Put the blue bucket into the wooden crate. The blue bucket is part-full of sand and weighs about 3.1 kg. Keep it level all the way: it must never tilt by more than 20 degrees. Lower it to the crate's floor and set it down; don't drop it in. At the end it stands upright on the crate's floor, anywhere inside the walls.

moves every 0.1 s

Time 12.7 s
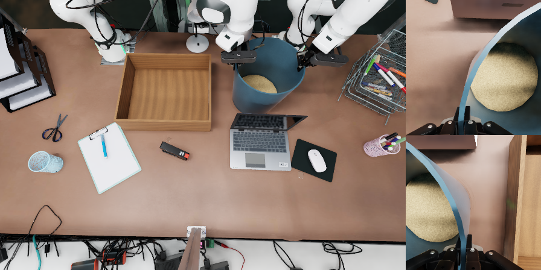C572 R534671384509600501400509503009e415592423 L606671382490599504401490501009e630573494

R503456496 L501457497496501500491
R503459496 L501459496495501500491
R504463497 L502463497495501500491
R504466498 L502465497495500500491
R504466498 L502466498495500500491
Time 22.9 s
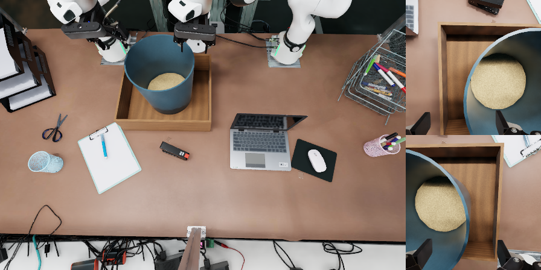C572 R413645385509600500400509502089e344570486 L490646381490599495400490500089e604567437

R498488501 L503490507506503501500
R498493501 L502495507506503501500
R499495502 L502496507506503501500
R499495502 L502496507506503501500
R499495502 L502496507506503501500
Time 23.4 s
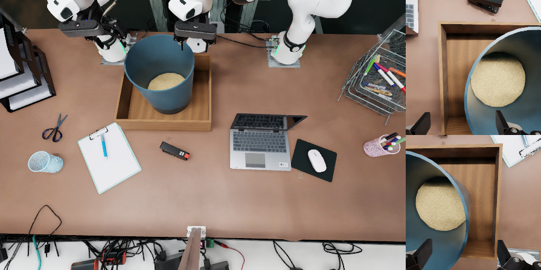C572 R413644384509600500400509502089e344570486 L490645382490599497401490501089e604566437

R500496502 L502496505504502500500
R501497502 L501496503
R502499502 L499498503
R502500502 L498499503
R502501502 L499500502
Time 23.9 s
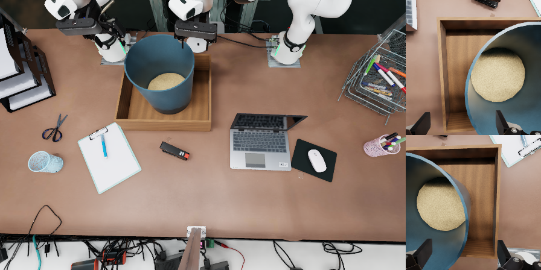C572 R412643384510600500401510503089e344571487 L490644383490599500401490502089e604566437

R502501502
R501501501
hold
hold
hold
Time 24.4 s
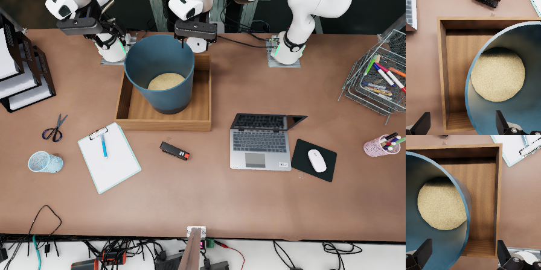C572 R413643385510599500401510503089e343571487 L490644383490599500401490502089e604566437

hold
hold
hold
hold
hold
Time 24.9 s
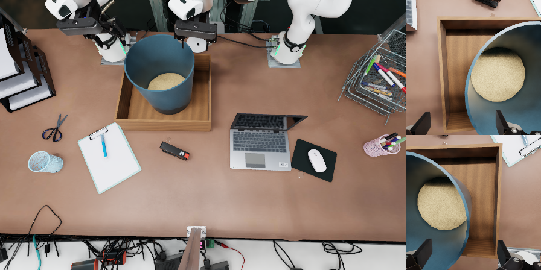C572 R413643385510599500401510503089e343571487 L490644383490599500401490502089e604566437

hold
hold
hold
hold
hold
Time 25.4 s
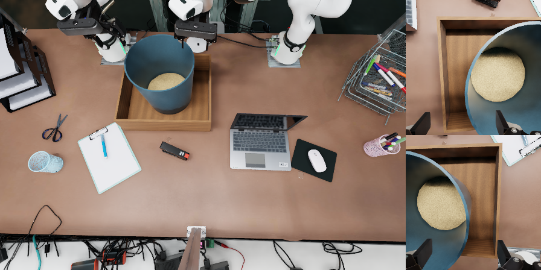C572 R413643385510599501401510503089e343571487 L490644383490599500401490502089e604566437

done
